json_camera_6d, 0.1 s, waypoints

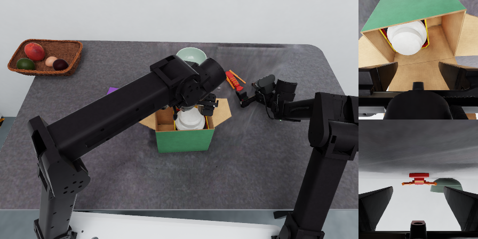R 278 -127 894, -46 -43 78, -87 41 -28, 85. L 14 -44 630, -1 4 100, -99 -14 0, 83. Camera 717, 3 -53 -85
{"right": {"position": [0.278, -0.127, 0.894], "rotation": [0.199, 0.807, 0.555, -0.867, 0.409, -0.283], "gripper": 0.085}, "left": {"position": [0.014, -0.044, 0.630], "rotation": [-0.141, 0.989, -0.042, -0.990, -0.141, -0.002], "gripper": 0.083}}

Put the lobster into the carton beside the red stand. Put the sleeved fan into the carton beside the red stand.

{"right": {"position": [0.279, -0.127, 0.893], "rotation": [0.204, 0.804, 0.558, -0.868, 0.412, -0.277], "gripper": 0.086}, "left": {"position": [-0.069, -0.075, 0.602], "rotation": [-0.116, 0.993, -0.027, -0.993, -0.115, 0.040], "gripper": 0.083}}
